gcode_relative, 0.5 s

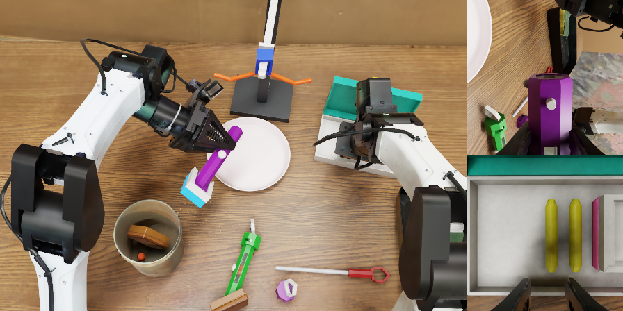R 431 -269 67, 38 -10 -92, -23 -97 1, 27. L 372 4 176, -24 -86 -45, -17 -42 89, 24. Camera -2 -2 867, 46 -1 -89, 1 -100 1

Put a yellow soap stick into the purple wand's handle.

T1 G91 G1 X5.0 Y-1.1 Z-22.7 A0.0 B0.4 C0.2 S27.1
T2 G91 G1 X0.0 Y0.0 Z0.0 A0.0 B0.0 C0.0 S0.0
